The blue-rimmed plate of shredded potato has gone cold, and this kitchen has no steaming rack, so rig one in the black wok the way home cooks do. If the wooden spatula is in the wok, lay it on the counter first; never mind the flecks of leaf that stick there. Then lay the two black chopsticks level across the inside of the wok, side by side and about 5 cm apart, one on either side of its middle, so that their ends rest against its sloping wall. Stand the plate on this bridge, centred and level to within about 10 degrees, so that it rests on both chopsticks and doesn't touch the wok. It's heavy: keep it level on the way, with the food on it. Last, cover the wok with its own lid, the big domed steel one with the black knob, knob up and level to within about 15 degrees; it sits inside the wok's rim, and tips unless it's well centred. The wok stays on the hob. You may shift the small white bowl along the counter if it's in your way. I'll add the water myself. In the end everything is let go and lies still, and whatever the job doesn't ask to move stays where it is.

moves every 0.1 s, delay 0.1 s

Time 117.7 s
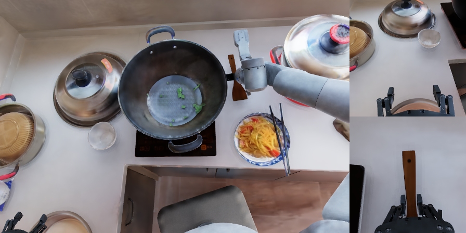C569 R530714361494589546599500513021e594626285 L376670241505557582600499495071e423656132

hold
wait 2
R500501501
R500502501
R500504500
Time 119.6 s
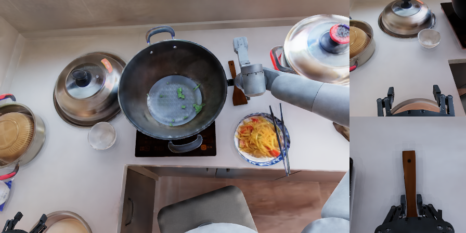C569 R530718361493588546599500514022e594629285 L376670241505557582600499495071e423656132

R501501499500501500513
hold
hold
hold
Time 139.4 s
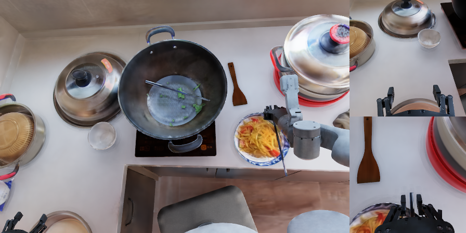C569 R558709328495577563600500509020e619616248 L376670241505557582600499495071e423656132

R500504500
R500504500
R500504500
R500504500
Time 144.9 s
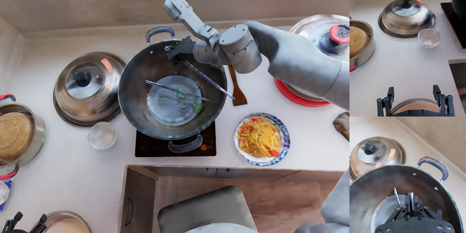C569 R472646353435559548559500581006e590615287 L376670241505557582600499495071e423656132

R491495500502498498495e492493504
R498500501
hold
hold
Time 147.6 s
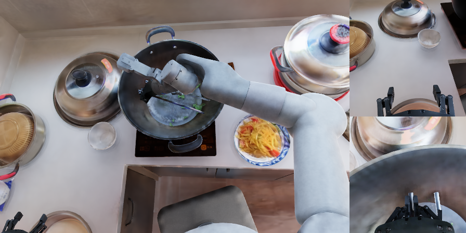C569 R444692340440577523538501593006e559644296 L376670241505557582600499495071e423656132

R503502504
R502503503
R502503502
R502504501
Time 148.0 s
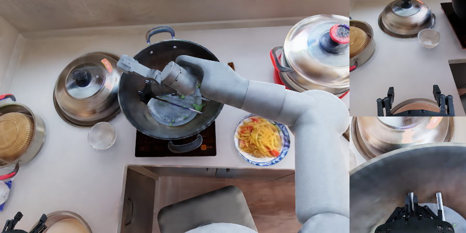C569 R444692341440576524538500593006e559642297 L376670241505557582600499495071e423656132

R502505501e502493502
R502506500e502492502
R502506500
R502507500
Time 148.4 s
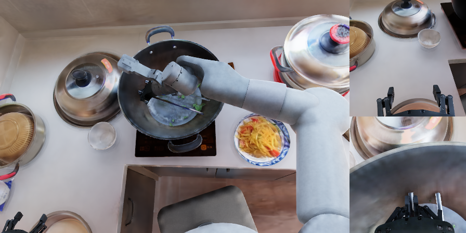C569 R444692341440576525538500592006e559640297 L376670241505557582600499495071e423656132

R502508499
R501507499
R501507498
R501507498
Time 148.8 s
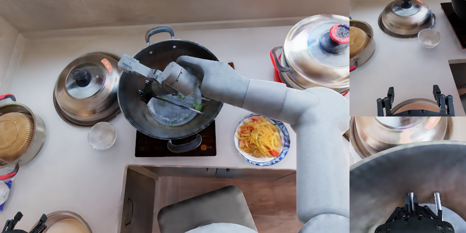C569 R444693342440576525538500592006e559640297 L376670241505557582600499495071e423656132

R501506498500500499514
R501506497500500499513
R501506496499499499510
R499502498
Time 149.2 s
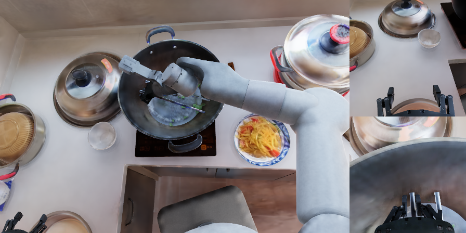C569 R445694342441576525539499592016e559641297 L376670241505557582600499495071e423656132

R499502498
R499502497
R499502497
R499502498
R499502498
R499502497
R499502497
R499502498
R499502498
R499502497
R499502497
R499502498
R499502498
R499502497
R499502497
R503489500502498501500e507495500
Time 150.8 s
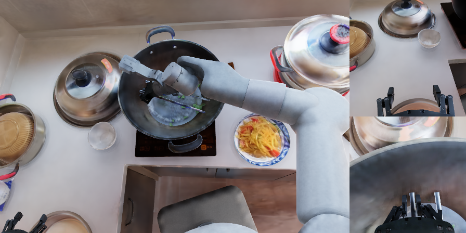C569 R445694342441577525538500592016e562639297 L376670241505557582600499495071e423656132

R514457502507494503500e524480500
R530418505513489506500e545462496
R543395499517486506500e558452488
R549398487518487504500e559455479
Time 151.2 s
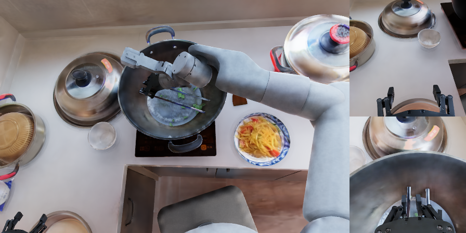C569 R455668339432569524523489597017e573630295 L376670241505557582600499495071e423656132

R545418479516489502500e551465475
R531449483511493501500e533479481
R514478493505498500500e514491491
R504494499
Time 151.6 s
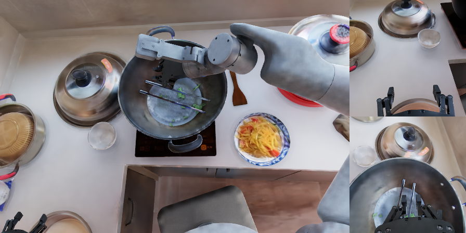C569 R467646333428564526513475596017e588619289 L376670241505557582600499495071e423656132

R501498501
R501498502
R501498502
hold
hold
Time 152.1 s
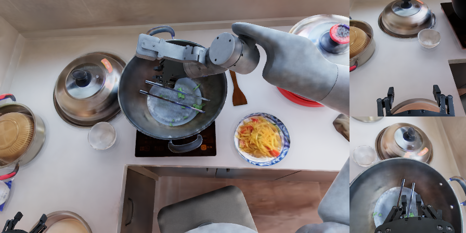C569 R467645333428564527513475596017e589619288 L376670241505557582600499495071e423656132

hold
R501500502e502501499
R504500507503500501500e505502497
R509500513505501503500e509505494
R514502518507501503500e514507491
R518503522510501503500e516508488
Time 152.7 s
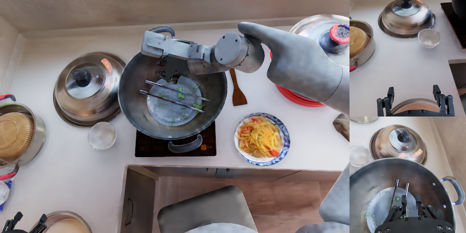C569 R470645339426559532515467593017e593620286 L376670241505557582600499495071e423656132

R523504523512500503500e519509485
R529507522514500502500e522510481
R534510520515499500500e524509478
R537513516516497498500e524508475
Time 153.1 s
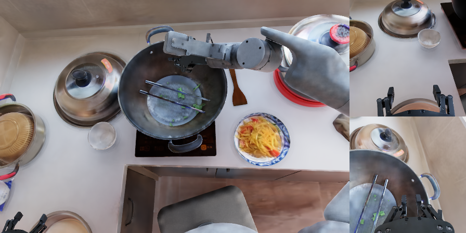C569 R481645349424548544515448584017e601623278 L376670241505557582600499495071e423656132

R541516510517495496500e525507472
R543521503517494493500e525505468
R545528495516492490500e523503466
R546533486515490487500e522500464
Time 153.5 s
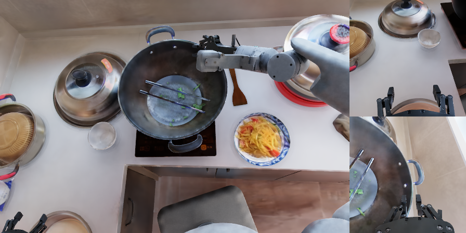C569 R499652351423542549502426567017e611625266 L376670241505557582600499495071e423656132

R548539480513489484500e520497462
R548544472511487481500e517494462
R550549465509485479500e515491462
R552550459506484478500e512489462
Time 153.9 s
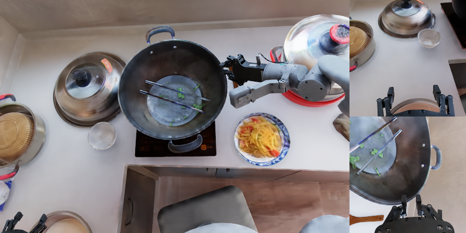C569 R518668340427553543469418548017e618623251 L376670241505557582600499495071e423656132

R555552455503484477500e509486463
R557550452500485477500e506484465
R558547449498485477500e504484467
R558541450496486478500e502484470
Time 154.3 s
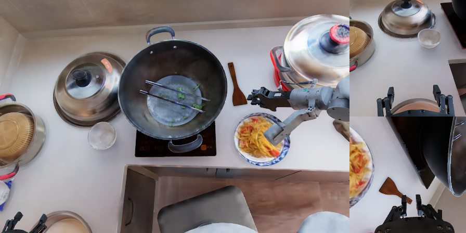C569 R542688321440575528433434533017e621617237 L376670241505557582600499495071e423656132

R556535451494487480500e500484474
R552529454494488482500e499484477
R546522460494490484500e498486481
R537516467494493487500e498489485
